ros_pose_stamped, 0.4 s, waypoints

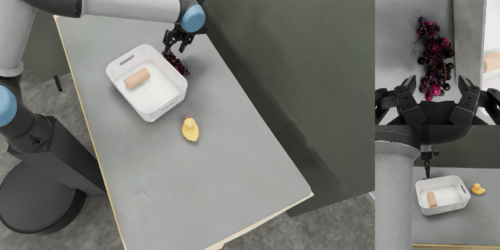R 543 323 69, -36 -21 -91, -78 -46 42, 67. Camera 545 -424 858, 3 45 -89, 100 -6 0
pose: {position: {x: 0.5428, y: 0.3233, z: 0.0685}, orientation: {x: 0.848, y: -0.485, z: -0.108, w: 0.185}}
gripper: {position: 0.0670}

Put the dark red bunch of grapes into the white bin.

pose: {position: {x: 0.5293, y: 0.3127, z: 0.0329}, orientation: {x: 0.848, y: -0.482, z: -0.108, w: 0.191}}
gripper: {position: 0.0673}
